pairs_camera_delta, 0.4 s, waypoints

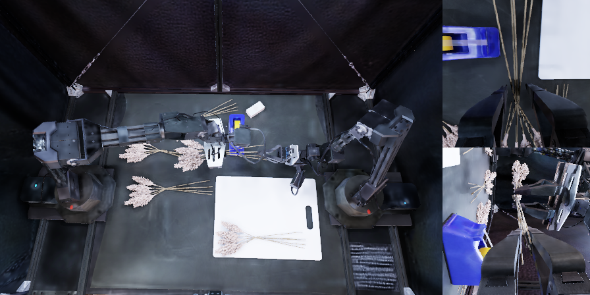R 129 21 898, -100 -1 -5, 5 -19 -98, 4. L 2 17 898, 30 32 90, 2 94 -34, 21. Camera 971, 0 -34 -94

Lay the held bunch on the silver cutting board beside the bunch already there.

R: position x=+19 y=-2 z=+2 rotation rx=-2.1 ry=+0.1 rz=+0.6 grip=+52 | L: position x=+0 y=+5 z=-2 rotation rx=+0.0 ry=-0.5 rz=+0.3 grip=-21
